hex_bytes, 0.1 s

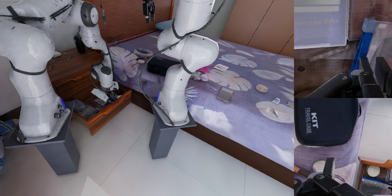R 47 188 989, 24 97 -9, -37 0 -93, 88. L -249 800 879, -10 97 21, -87 -19 45, 14. Camera 895, 8 64 77, 99 -12 0

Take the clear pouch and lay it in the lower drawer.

8008008008008008000128008008007F4808800AEF
